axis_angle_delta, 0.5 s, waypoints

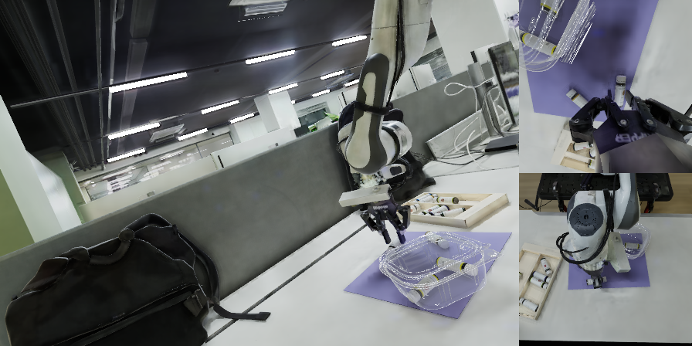R 593 -61 34, -2 1 -100, 98 20 -2, 38. Camera 70 576 393, 86 -51 -6, -49 -79 -37

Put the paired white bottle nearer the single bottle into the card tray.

position: 0.7 -0.3 -2.0; rotation: -0.55 -0.83 0.09 1.5; gripper: 3.8
